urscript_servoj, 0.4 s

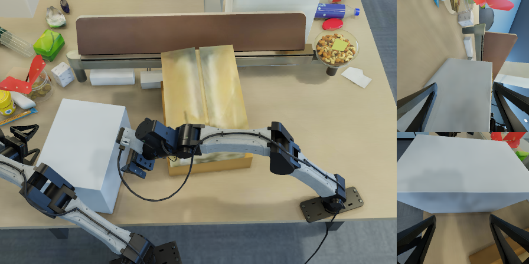R joints 66 136 129 -33 5 -1, 280 273 176, 40 66 -63, 88 -46 8, 97. L joints 46 147 139 -89 67 9, 439 545 146, 63 -67 -39, 25 -30 92, 98. Camera -350 255 1276, 50 -16 -85, -30 -95 0
servoj([1.1495, 2.3721, 2.2504, -0.5691, 0.0928, -0.0229]) # right
rq_move(3) # right
servoj([0.8037, 2.5645, 2.4192, -1.5551, 1.1646, 0.1593]) # left
rq_move(0) # left

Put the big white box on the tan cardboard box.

servoj([1.1651, 2.4070, 2.1610, -0.5251, 0.1833, -0.1140]) # right
rq_move(1) # right
servoj([0.8304, 2.5957, 2.3522, -1.5522, 1.1519, 0.0783]) # left
